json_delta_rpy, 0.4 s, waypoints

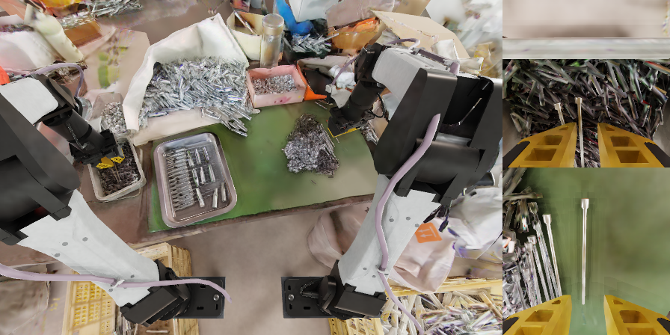R 429 -263 32, 3 -1 -100, 32 -95 1, 23. L 331 394 26, -2 -1 -100, 50 -87 0, 15. Camera 56 7 550, 44 0 -90, 0 -100 0

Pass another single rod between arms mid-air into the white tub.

{"right": {"position": {"x": -5.2, "y": 0.5, "z": -22.6}, "rotation": {"roll": 0.8, "pitch": 2.9, "yaw": -2.3}, "grip": 0.25}, "left": {"position": {"x": 2.6, "y": 1.4, "z": 64.4}, "rotation": {"roll": 0.4, "pitch": -0.3, "yaw": 0.0}, "grip": 0.15}}
